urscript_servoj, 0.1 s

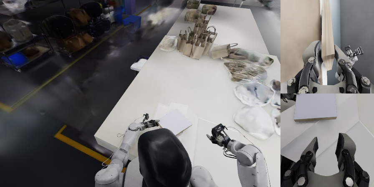R joints 6 48 25 -127 25 -30 67, 255 -440 366, 74 30 -60, 40 -92 4, 40. L joints 56 -98 -64 -41 -20 -16 -61, 496 -139 147, 18 -98 12, 7 13 99, 24. Camera -87 78 1230, 66 -4 -75, -7 -100 0
servoj([0.1123, 0.8319, 0.4277, -2.2131, 0.4316, -0.5280, 1.1726]) # right
rq_move(175) # right
servoj([0.9747, -1.7118, -1.1253, -0.7094, -0.3457, -0.2875, -1.0568]) # left
rq_move(206) # left

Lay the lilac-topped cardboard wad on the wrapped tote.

rq_move(174) # right
servoj([0.9728, -1.7121, -1.1228, -0.7073, -0.3441, -0.2861, -1.0585]) # left
rq_move(255) # left
